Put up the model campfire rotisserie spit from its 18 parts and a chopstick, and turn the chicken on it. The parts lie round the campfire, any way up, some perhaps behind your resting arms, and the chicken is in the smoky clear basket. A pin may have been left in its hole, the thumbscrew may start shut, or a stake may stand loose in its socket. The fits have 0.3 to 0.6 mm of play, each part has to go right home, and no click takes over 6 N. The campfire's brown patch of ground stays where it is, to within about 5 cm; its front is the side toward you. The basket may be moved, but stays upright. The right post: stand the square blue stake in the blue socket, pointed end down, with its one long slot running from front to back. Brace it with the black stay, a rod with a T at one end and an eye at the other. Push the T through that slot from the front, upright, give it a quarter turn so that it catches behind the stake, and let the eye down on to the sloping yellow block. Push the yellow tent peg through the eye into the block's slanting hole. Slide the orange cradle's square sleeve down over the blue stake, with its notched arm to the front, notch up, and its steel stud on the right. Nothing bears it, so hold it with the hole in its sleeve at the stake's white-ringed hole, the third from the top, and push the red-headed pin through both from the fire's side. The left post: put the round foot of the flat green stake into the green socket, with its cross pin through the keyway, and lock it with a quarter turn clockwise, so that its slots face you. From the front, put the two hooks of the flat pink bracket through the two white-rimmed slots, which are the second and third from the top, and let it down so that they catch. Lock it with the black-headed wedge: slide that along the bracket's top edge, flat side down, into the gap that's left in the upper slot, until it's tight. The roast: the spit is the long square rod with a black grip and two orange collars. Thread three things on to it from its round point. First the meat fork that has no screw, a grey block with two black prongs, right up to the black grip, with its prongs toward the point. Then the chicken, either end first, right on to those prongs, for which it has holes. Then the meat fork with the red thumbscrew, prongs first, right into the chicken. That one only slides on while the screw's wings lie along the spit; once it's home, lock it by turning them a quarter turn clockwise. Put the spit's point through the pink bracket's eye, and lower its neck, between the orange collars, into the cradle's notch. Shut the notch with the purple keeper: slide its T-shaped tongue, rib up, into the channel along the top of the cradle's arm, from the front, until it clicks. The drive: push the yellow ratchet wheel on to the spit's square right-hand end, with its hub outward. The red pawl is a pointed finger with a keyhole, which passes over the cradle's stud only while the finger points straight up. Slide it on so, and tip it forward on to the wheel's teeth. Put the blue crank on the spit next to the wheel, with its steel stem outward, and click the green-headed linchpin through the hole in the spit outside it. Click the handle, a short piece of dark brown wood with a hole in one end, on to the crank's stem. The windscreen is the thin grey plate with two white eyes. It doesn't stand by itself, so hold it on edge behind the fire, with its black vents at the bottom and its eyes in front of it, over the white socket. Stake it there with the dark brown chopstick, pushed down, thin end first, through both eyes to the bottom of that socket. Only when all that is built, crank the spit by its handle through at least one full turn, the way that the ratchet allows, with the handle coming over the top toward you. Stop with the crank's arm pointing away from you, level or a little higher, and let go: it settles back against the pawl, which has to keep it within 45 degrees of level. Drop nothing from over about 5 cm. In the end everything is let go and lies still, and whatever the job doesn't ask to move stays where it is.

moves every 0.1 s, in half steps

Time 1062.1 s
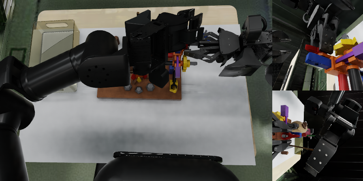C573 R525658329400508503502492600018e615624259 L532639344566539564425536556022e416632281

R497500501549500499490
R499500502558500498490
R499500502558500498490
R498500499558500498490
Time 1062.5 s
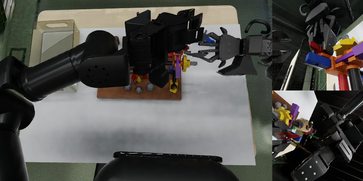C573 R525657329401508506502452588018e612627261 L532639344566539564425536556022e416632281

R497500501558500498490
R497500501558498498490e479530508
R497500501558498498490e477530507
R499498502532500502490
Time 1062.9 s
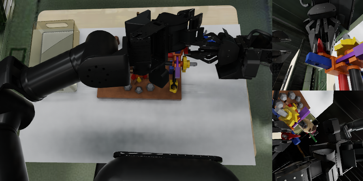C573 R525657329401507508500422563017e609631262 L532639344566539564425536556022e416632281

R497500501508500502490
hold
hold
hold
R497500501502500501514
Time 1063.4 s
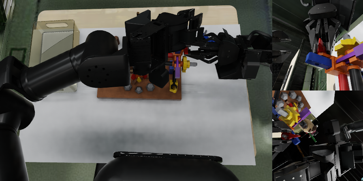C573 R525657329401506508500421561018e609632262 L532639344566539564425536556022e416632281

R497500501502500501507
R497500501500500500505
R498504499
R498504499
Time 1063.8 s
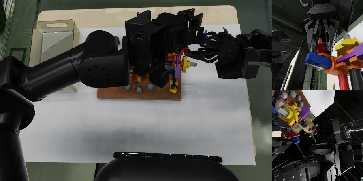C573 R525657330401506508501421561023e608632263 L532639344566539564425536556022e415632280

R498504499
R498504499
R498504499
R519506498 L471484500
R539506496496502498500 L440470501
R561514502491510491500 L424454507
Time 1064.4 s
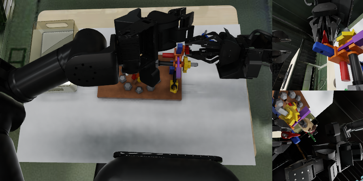C573 R526657329400505508501422563022e610631261 L524636344566540563425536556022e410630279

R578522512487516485500 L428454502
R579540530472530474500 L458472500
R575554543461544466500 L488488501
R532540526457542469500 L503498499
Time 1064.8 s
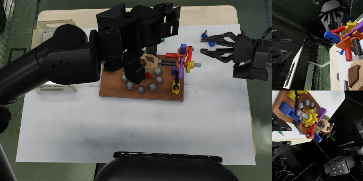C573 R540666336408528527505438579023e619624253 L517632344566539564425536556022e404627276

R523536526455544468500
R524532524454546466500
R520526523456544466500
R518524524456544466500
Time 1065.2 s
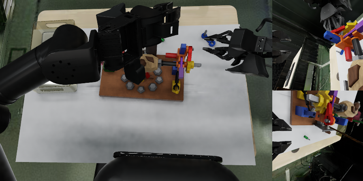C573 R546676341432561540523466591023e623615250 L517632344566539564425536556022e404627276

R516522527457544465500
R513520530457542465500e459494569
R514520533459542465500e437500588
R516524536458546467500
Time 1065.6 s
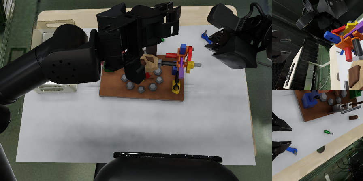C573 R551684346463588531547489588023e614613264 L517632344566539564425536556022e404627276

R520528538456546466500
R522530543456544466500
R526536545458544467500
R526536539467538471500
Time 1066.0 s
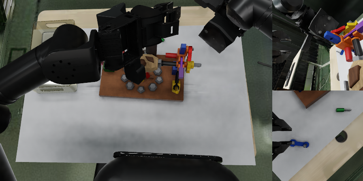C573 R555691353491599508570501572023e589612283 L517632344566539564425536556022e404627276

R529534533474530475500
R522518519486518487500
R513504510499506493500
R509498504
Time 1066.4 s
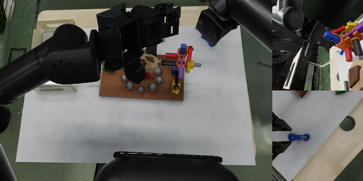C573 R557695356499600499577501564023e574611288 L517632344566539564425536556022e404627276

R505500503
R504498502
R504498502
R504498502
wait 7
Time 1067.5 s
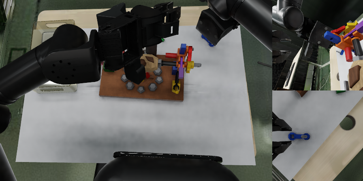C573 R558695356500600500577500564023e574611288 L517632344566539564425536556022e404627276

R502516501500502500516
R502530501500502500516
R499540497499500502512
R495542496
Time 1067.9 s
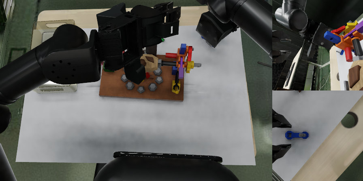C573 R559699357499600500577500563039e573614288 L517632344566539564425536556022e404627276

R497534497
R495526496
R496514498
R496508498
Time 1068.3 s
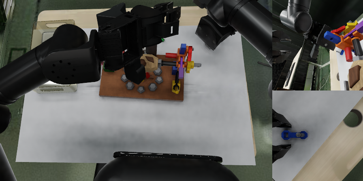C573 R559703356499600500577500563039e572616288 L517632344566539564425536556022e404627276

R496504500
R495504497
R495504497
R496504498
R496504498
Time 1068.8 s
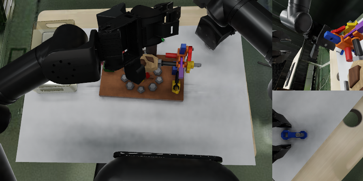C573 R559703356499600500577500563039e572616288 L517632344566539564425536556022e404627276

R496504498
R495504497
R495504497
R497504497
R497502497
R498502499
hold
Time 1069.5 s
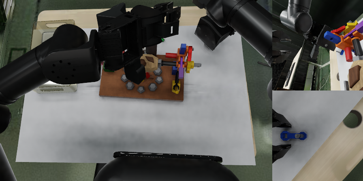C573 R558703356499600500577501563039e572616288 L517632344566539564425536556022e404627276

hold
R496502498500500500461
R496502498500500500461
R496502498498500499473
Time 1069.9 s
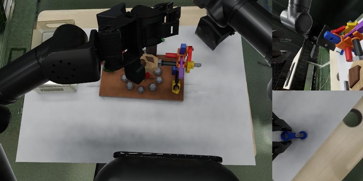C573 R559703356500600500577500563023e572616288 L517632344566539564425536556022e404627276

R496502498498500499478
R497502497500500500478
R499502497500500500478
hold
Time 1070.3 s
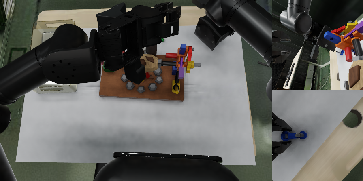C573 R558703356500600500577500563023e571616288 L517632344566539564425536556022e404627276

hold
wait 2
R503480499
R505458498503498499490
R518432495513490495490
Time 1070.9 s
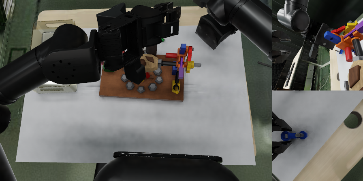C573 R559699355502600501576498564023e576614287 L517632344566539564425536556022e404627276

R528416493519482491490
R532412484531468486490
R532416478542456480490
R525430470546450477490e618462431
